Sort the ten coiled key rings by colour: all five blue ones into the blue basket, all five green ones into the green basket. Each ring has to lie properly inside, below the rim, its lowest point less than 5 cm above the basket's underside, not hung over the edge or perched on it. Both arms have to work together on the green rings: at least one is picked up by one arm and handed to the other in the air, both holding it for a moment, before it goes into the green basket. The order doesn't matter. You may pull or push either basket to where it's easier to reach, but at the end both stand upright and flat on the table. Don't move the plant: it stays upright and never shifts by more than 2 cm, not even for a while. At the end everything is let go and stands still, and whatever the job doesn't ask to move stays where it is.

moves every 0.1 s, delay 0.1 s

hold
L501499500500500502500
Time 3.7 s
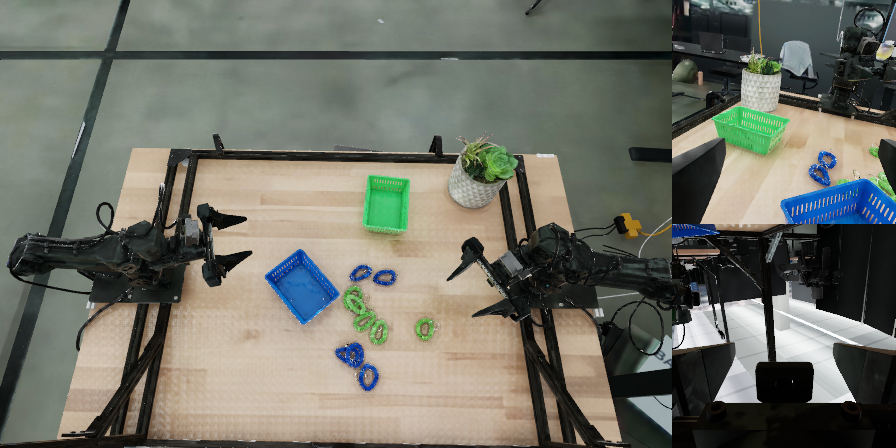C566 R561713304412502452548497412080 L453709335596500527526488404080

L502497499499500503500
L504495499499501505500
L505494499499501506500
L507493499498500507500
L510493498498501509500
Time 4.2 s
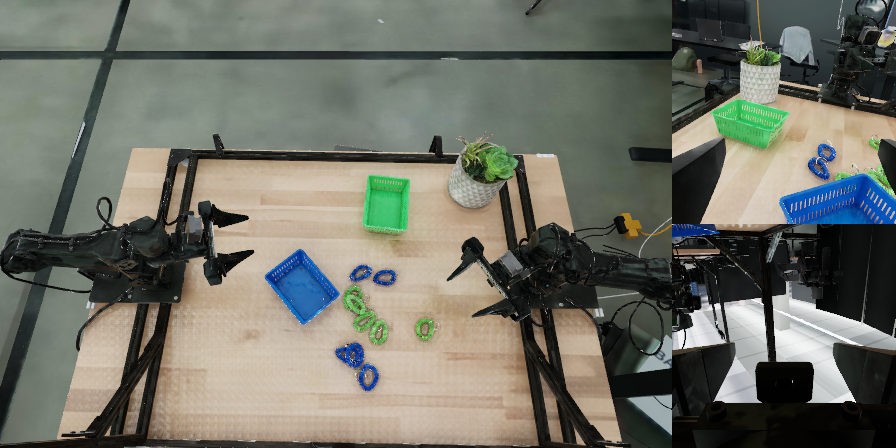C566 R561713304412502452548497412080 L455707334596509525526489404080

L513493498498501510500
L516493497497501511500
L519494497497501512500
L523495498497500513500
L527498498497500514500
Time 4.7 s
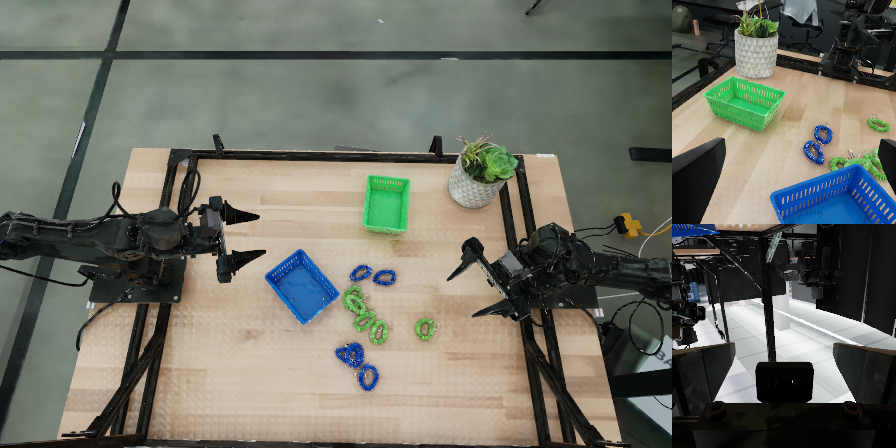C566 R561713304412502452548497412080 L463704333592530524528491404080

L530501498496500514500
L533505497496500515500
L535508497496500515500
L537513497496500515500
L537517498496500515500
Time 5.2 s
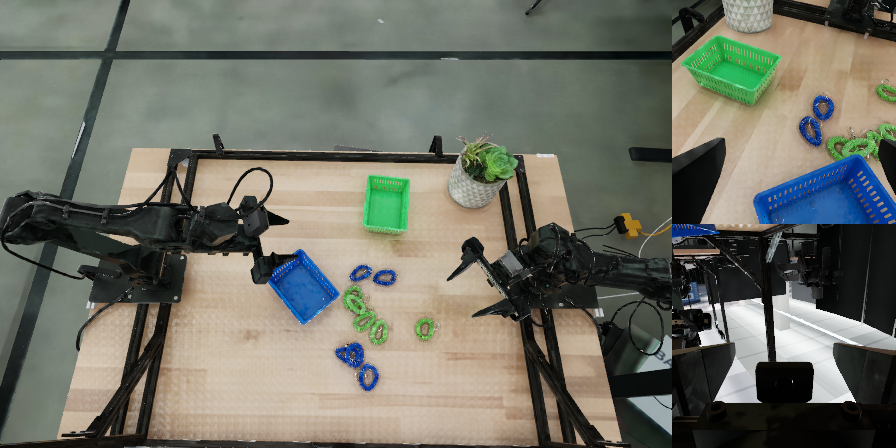C566 R561713304412502452548497412080 L480709332580555522531493405080

L538522498496499515500
L537525498497499515500
L536529497497499514500
L534533499497499514500
L531536499496499513500
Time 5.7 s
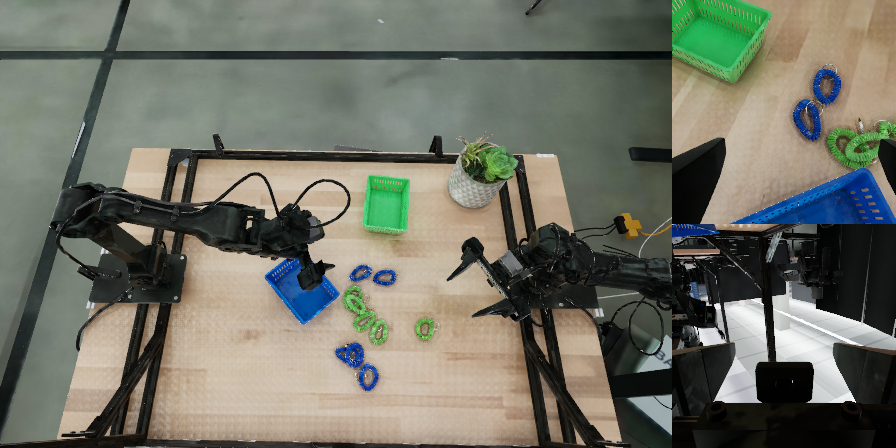C566 R561713304412502452548497412080 L498723331563575520534496406080

L528537499496498513500
L525537498497498512500
L522536498498499510500
L518535499498499509500
L514532499498499509500
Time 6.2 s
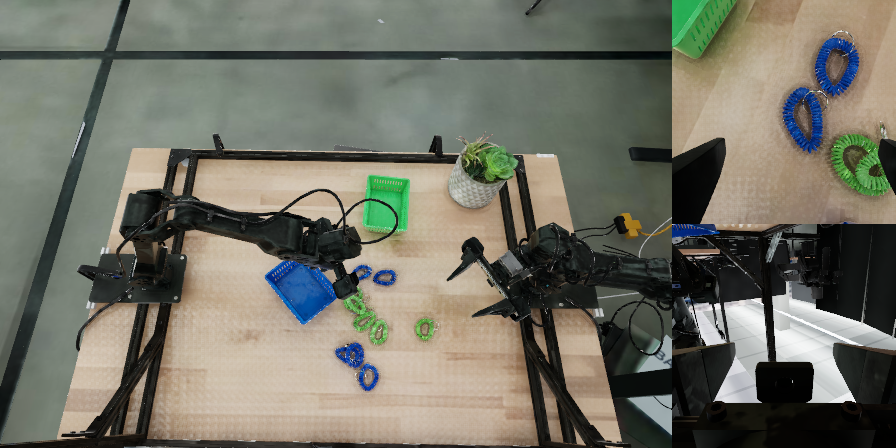C566 R561713304412502452548497412080 L508740330547586517537499407080

L511528499498499508500
L508523499499499506500
L505516499499499504500
L503510499
L501503500
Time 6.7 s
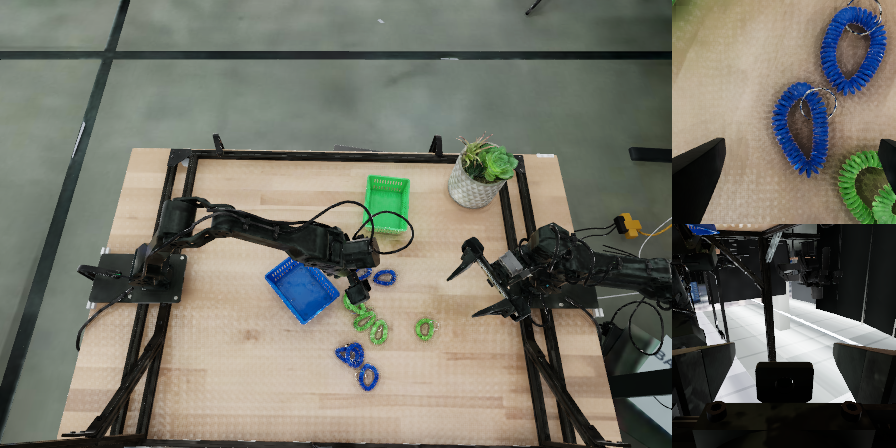C566 R561713304412502452548497412080 L512752330537591516538501408080

hold
hold
hold
hold
L502501500500500500465
L502504501500500500465
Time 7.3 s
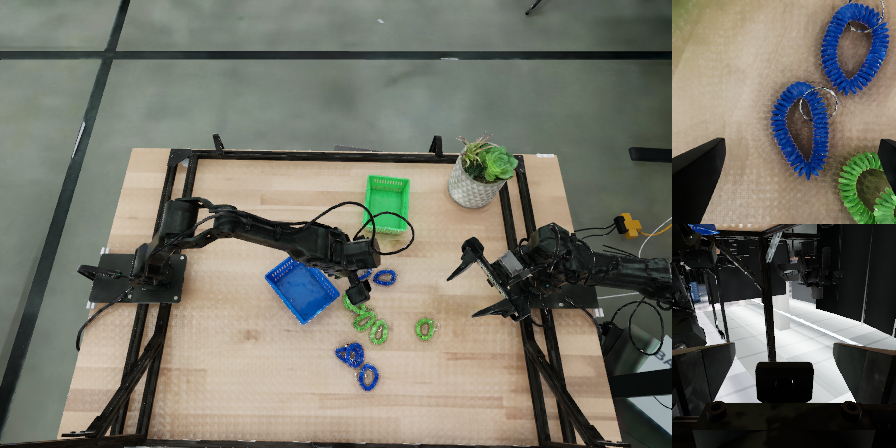C566 R561713304412502452548497412080 L513753330537592516538501408069

L503504501500500500476
L502504501500500500494
L502504501
L503504502
L503504502
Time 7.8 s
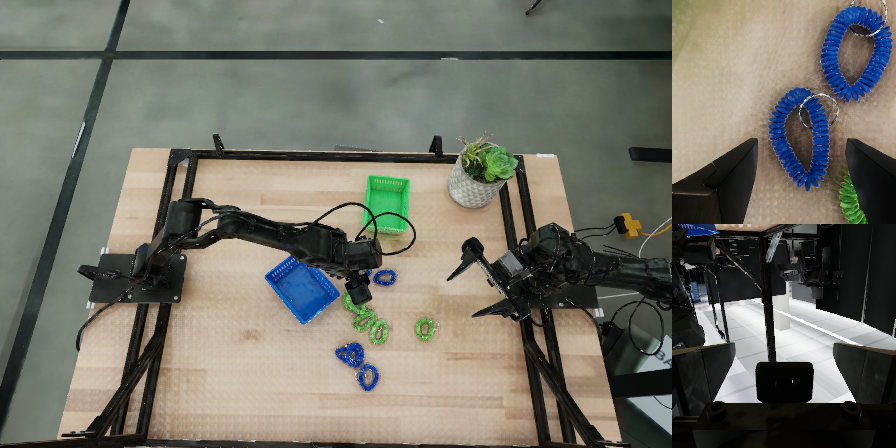C566 R561713304412502452548497412080 L514755330537592516539501408045

L503504501
L502504501
L502504501
L502505501
L502504501
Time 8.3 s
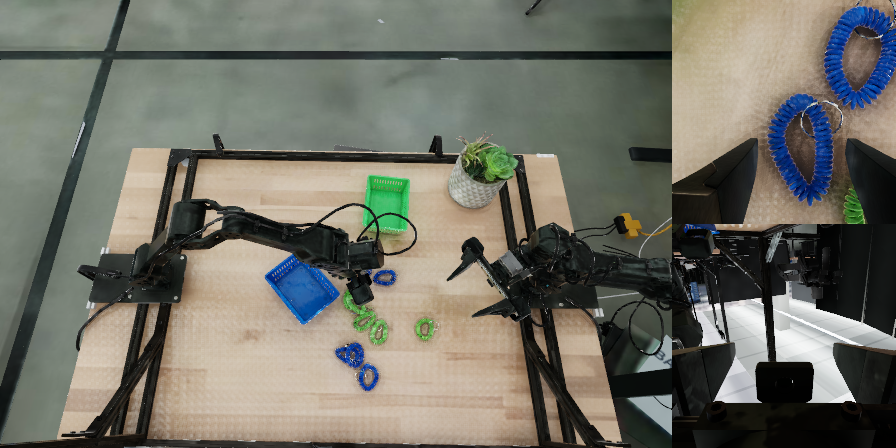C566 R561713304412502452548497412080 L515757331537592516539501408045

L501504500
L500505501
L500505500
L500505500
L500506499
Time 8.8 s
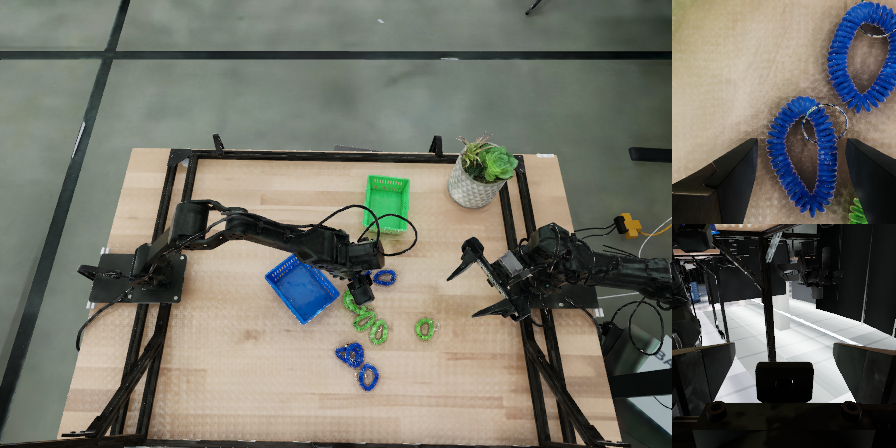C566 R561713304412502452548497412080 L515759331537591516539500408045

L499506500
L499506500
L499506500
L500500500
L500500500
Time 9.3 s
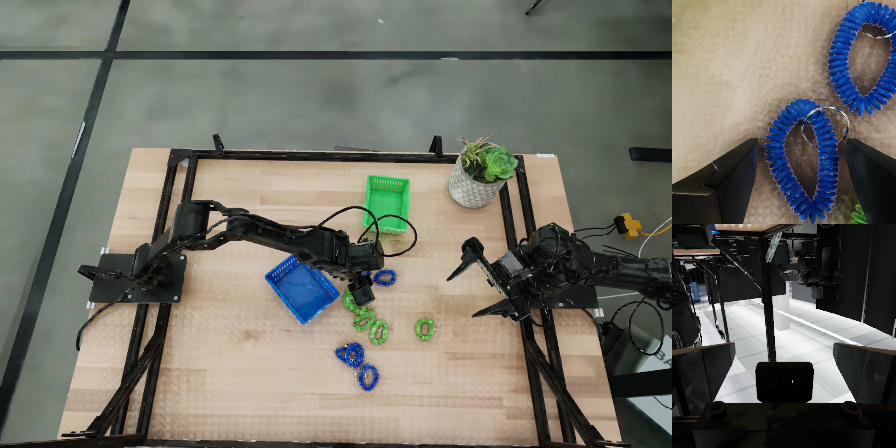C566 R561713304412502452548497412080 L516759331538591517539501408045

hold
L499502500
L499502500500500500460
L499502500500500500460
L499502500500500500464
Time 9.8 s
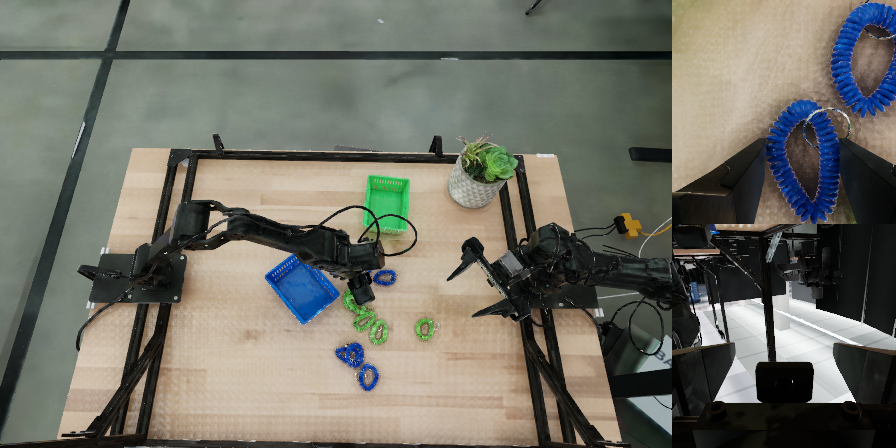C566 R561713304412502452548497412080 L516759331538591517539501408036

L500500499500500500465
L497487500500500500465
L496472499
L488462495
L480461492
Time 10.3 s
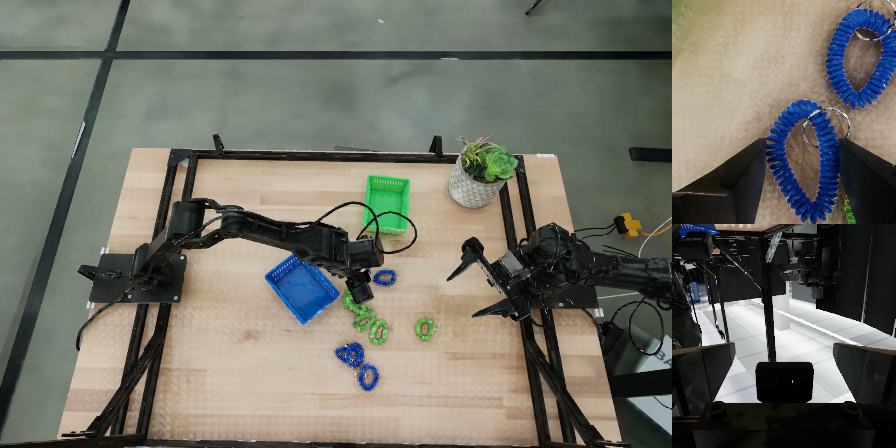C566 R561713304412502452548497412080 L514751331538591516538500408036

L476463491
L476464491
L485478496
L495492499
hold
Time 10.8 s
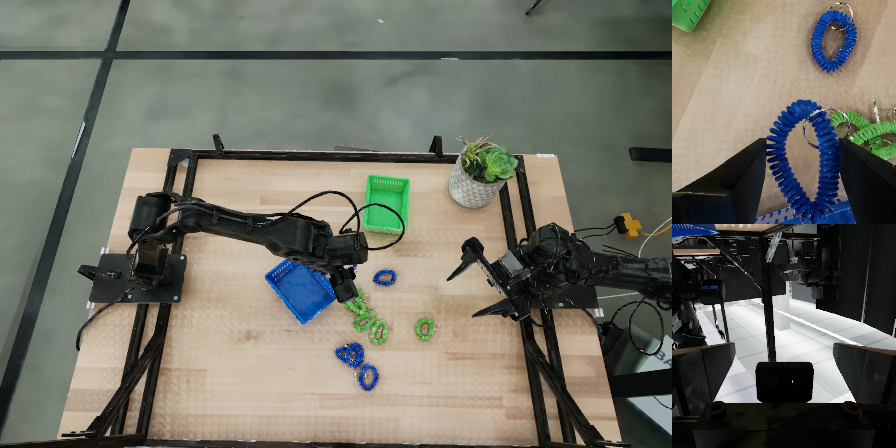C566 R561713304412502452548497412080 L505738327538591516538500408036

hold
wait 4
L481503485498502505490
L444510460494506515490
L432513456494507518490
L460508476497504511490
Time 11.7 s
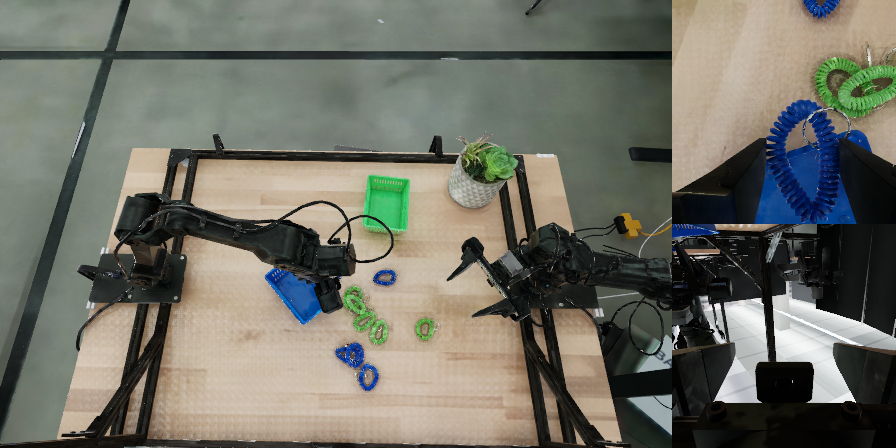C566 R561713304412502452548497412080 L488741316523597509533501405036

L491501496
hold
hold
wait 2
R499501500
R498503500500501496500
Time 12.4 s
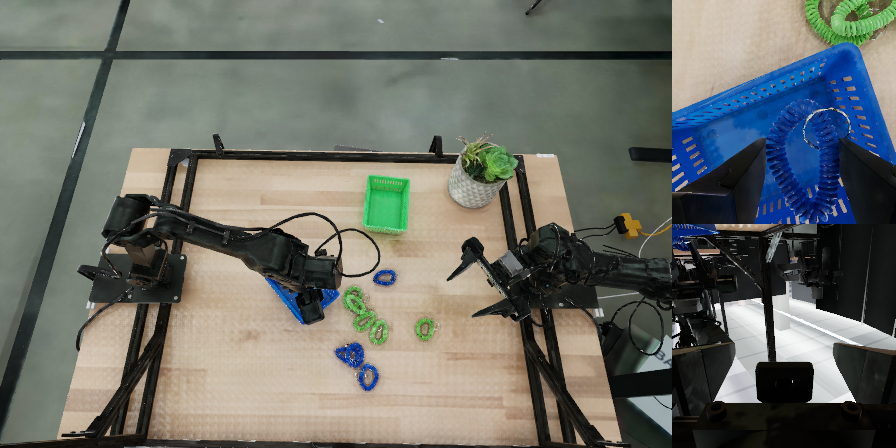C566 R561713304412502452548497412080 L486741315522597509532501405036

R496507499500501492500
R494511499500502489500
R492514499501502487500
R491518498502502484500
R490523497504502481500
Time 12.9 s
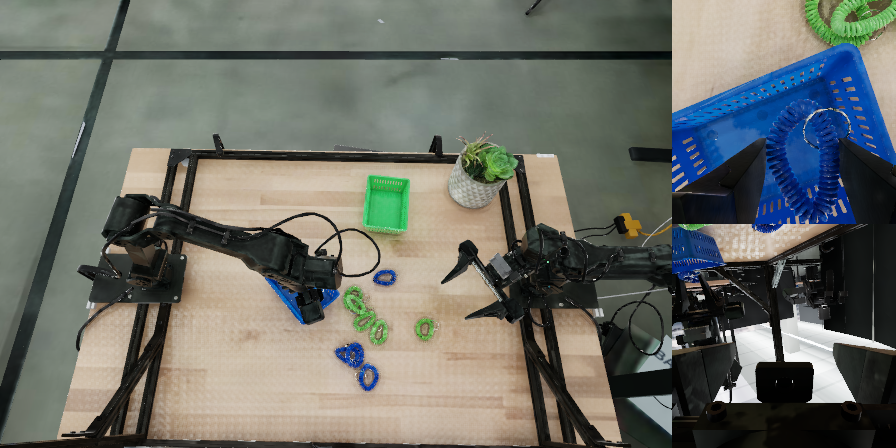C566 R558719303413520455544489411080 L486741315522597509532501405036

R491526496506503480500
R491529496508502480500
R493531496510501479500
R495532496512501480500
R497534495513500481500
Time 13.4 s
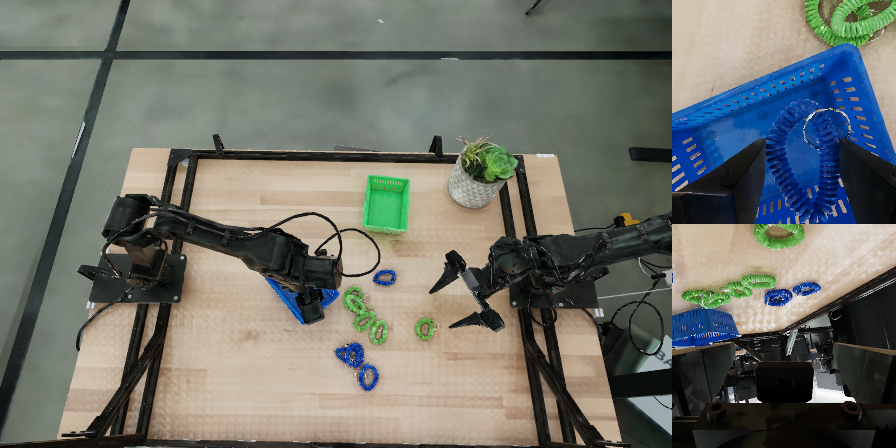C566 R555734301427557463537487408080 L486741315522597509532501405036

R498533496514500483500
R500529496513499485500
R501526497513498487500
R501521499511498490500
R501516499509499493500
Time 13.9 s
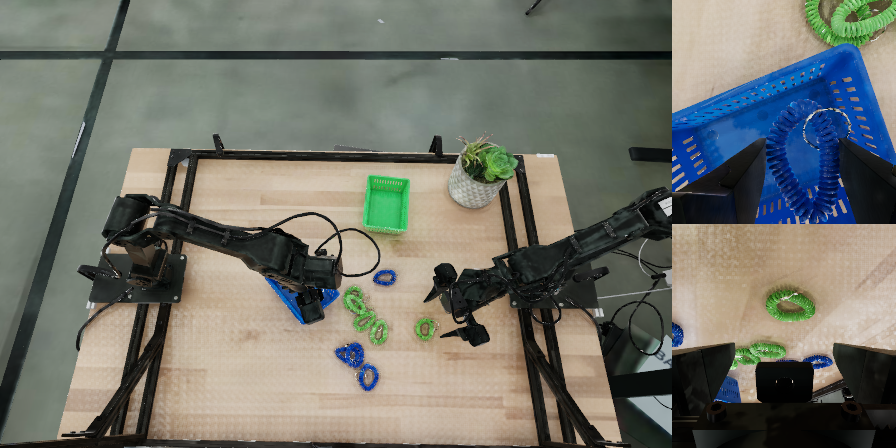C566 R556747300443579476537498407080 L486741315522597509532501405036

R501509499505500496500
R500503499
hold
hold
hold
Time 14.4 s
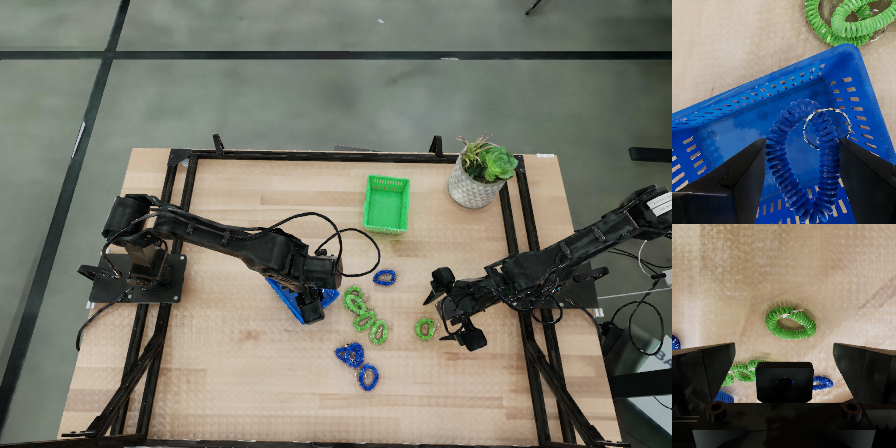C566 R556750300448583480538502407080 L486741315522597509532501405036

hold
R500501500500500500492 L500502500
R500502500500499500492 L501503499
R499502499500500500495 L501504499
R499503499 L501505499
R499501499 L500504499
R499502499 L500504500
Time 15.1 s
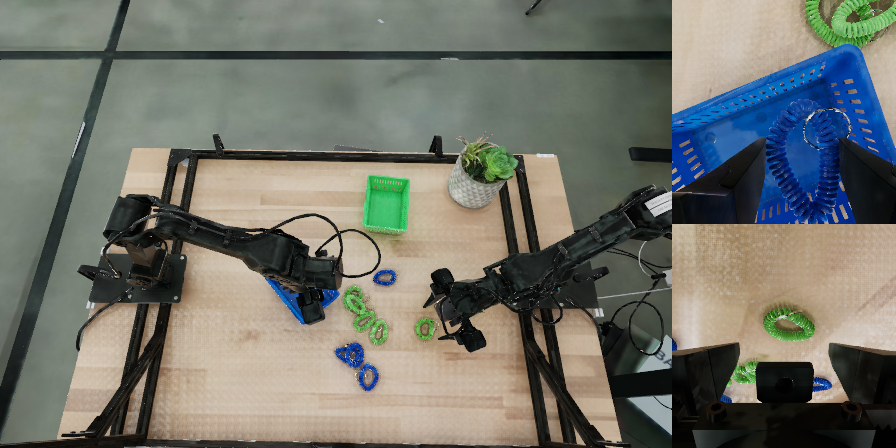C566 R556751299448583480538502408072 L486742315522597509532501405036

R499502499 L499504500
R498502499 L500505499
R499502499 L500505499
R499502499 L500504499
R499502499 L499505500
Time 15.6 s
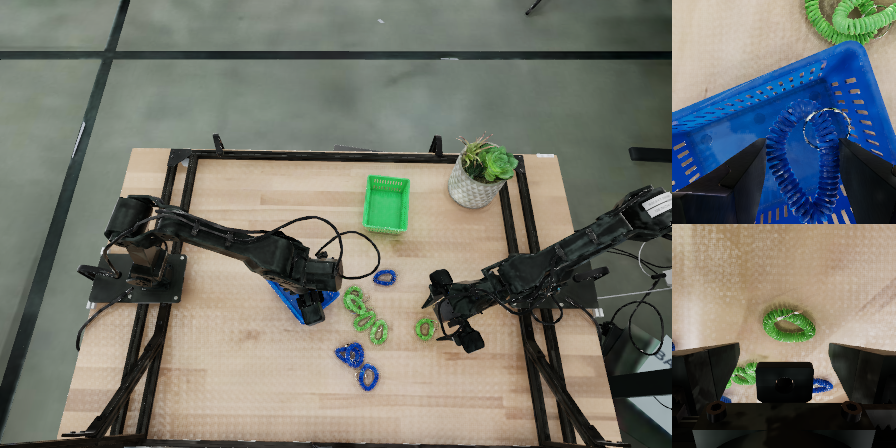C566 R555752299448583480538502407072 L486744315522597509532501405036

R499502499 L499505500
R499501499 L500505500
R499501499 L500505499
R499502499 L500504499
R498502499 L500504500
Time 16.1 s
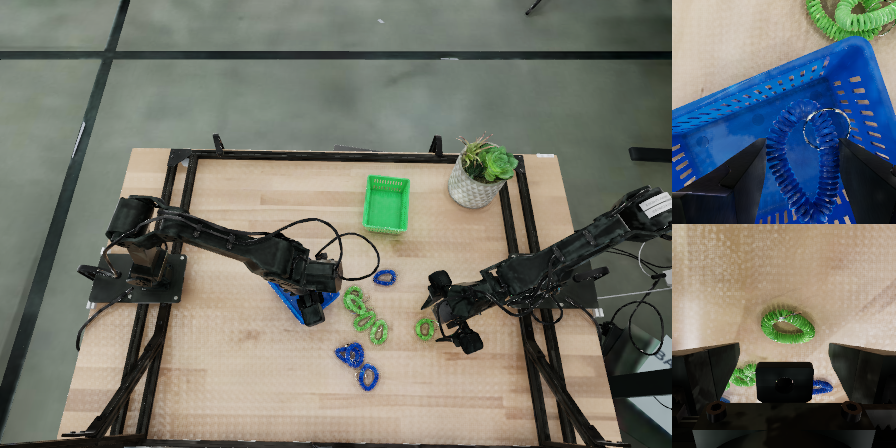C566 R555752298448583480538502407072 L486746315522597509532501405036

R498502499 L500505500
R499502499 L500505500
R499501499 L499505499
R499501499 L499505499
R499502499 L500504500
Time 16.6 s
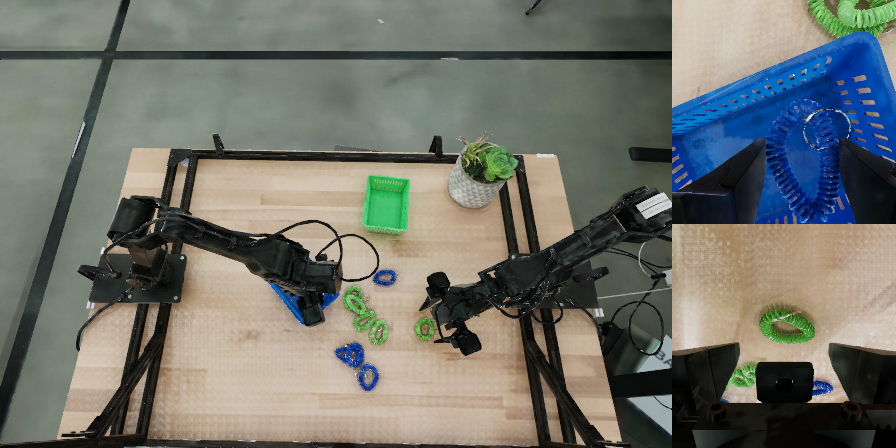C566 R554753298448583480538502407072 L486747315522597509532501405036

R499502499 L500504500
R498501499 L500505500
R499502500 L499505499
R499501499 L500504499
R499502499 L500504500
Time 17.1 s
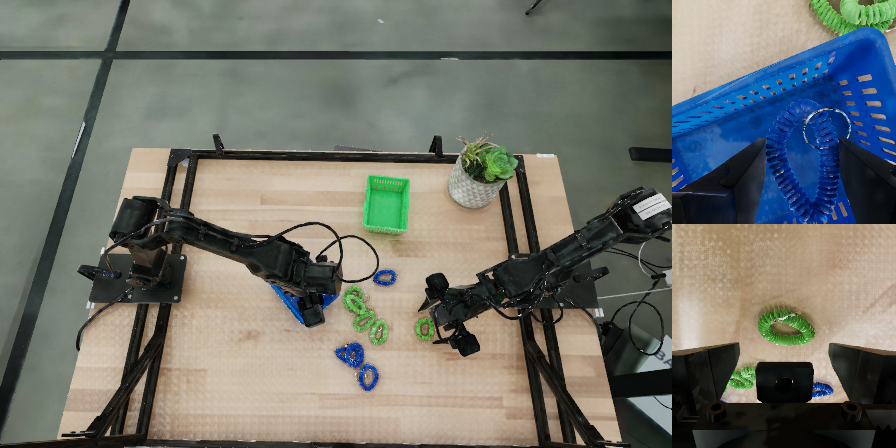C566 R553754297448583480538502407072 L486749315522597509532501405036

R499502499 L499505500
R499502499 L500505500
R499502499 L500505499
R499502500 L500504500
R500502500 L499504500
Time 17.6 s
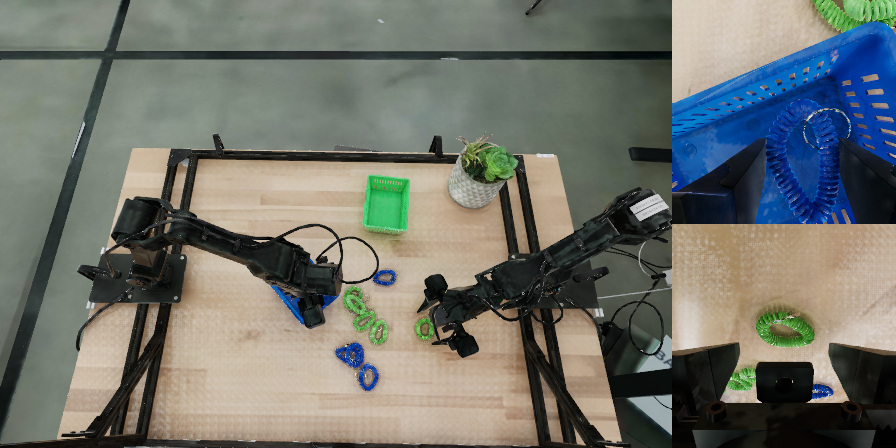C566 R553755297448583480538502407072 L486751315522597509532501405036

R500503500 L500504500
R501503500 L500505500
R500503500 L500505499
R500503500 L500505499
R500502500 L500504500
